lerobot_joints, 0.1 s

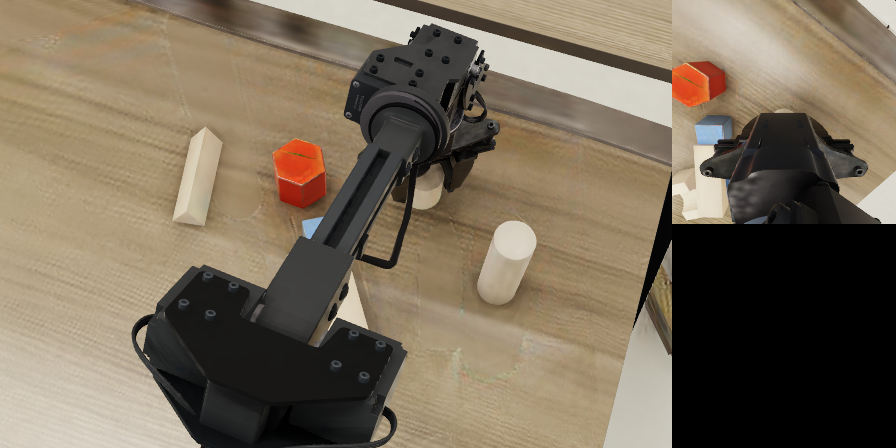R joints -4 36 -14 2 67 -40, 420 -32 49, 0 0 -100, 56 -83 0, 29. Camera 65 -82 750, 39 13 -91, 32 -95 0
{"j1.pos": -4.2, "j2.pos": 36.2, "j3.pos": -14.2, "j4.pos": 2.2, "j5.pos": 66.8, "j6.pos": -39.9, "grip.pos": 57}

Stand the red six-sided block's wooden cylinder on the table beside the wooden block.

{"j1.pos": -5.1, "j2.pos": 37.0, "j3.pos": -13.8, "j4.pos": 2.8, "j5.pos": 65.4, "j6.pos": -41.3, "grip.pos": 0}
